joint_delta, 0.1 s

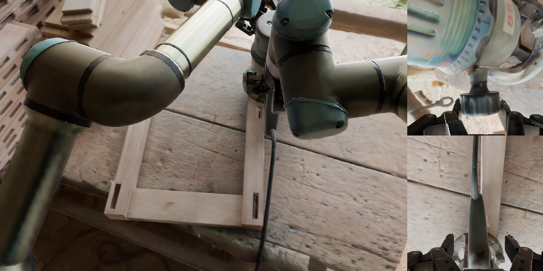R joints 103 -84 111 -135 -94 13, 526 -61 200, 31 1 -95, -2 100 1, 71. L joints 70 -27 36 -105 -138 -12, 806 -56 145, -20 -71 -67, 8 67 -73, 52. Camera 71 -1 768, 50 14 -85, 14 -99 -8

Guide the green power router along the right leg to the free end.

R499511505484500499495 L501499499500500501461
